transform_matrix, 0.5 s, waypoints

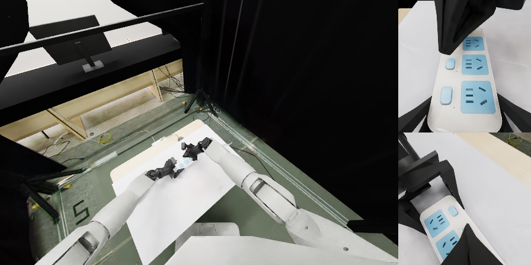R 551 165 62, -8 75 -65, 100 3 -8, 0. L 505 197 18, 53 -68 -51, -79 -61 0, 71. Base. Camera 161 61 903, 57 0 -82, 0 -100 -1
right matrix: 0.045 0.996 -0.077 0.551 0.656 0.029 0.754 0.165 0.753 -0.085 -0.652 0.062; gripper: 0.000
left matrix: 0.307 -0.794 0.525 0.505 -0.404 -0.608 -0.683 0.197 0.862 -0.002 -0.508 0.018; gripper: 0.071
base: 0.000 0.000 0.000

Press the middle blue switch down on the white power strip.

right matrix: 0.045 0.996 -0.075 0.551 0.657 0.027 0.754 0.166 0.753 -0.084 -0.653 0.050
left matrix: 0.316 -0.789 0.527 0.503 -0.407 -0.614 -0.676 0.197 0.857 -0.001 -0.515 0.016; gripper: 0.029
